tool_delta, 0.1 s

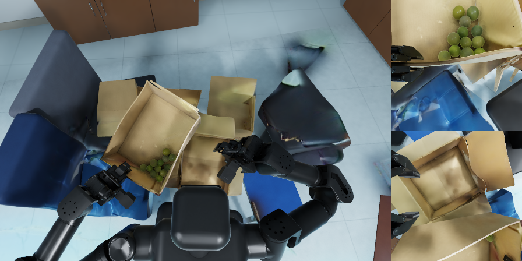R 105 893 309, -38 89 25, -75 -45 48, 59. L -318 984 262, 19 84 51, -64 50 -58, 13. Camera 1370, 0 90 43, 100 0 0

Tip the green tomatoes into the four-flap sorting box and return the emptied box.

R500500500500500500499 L510465509503502506487
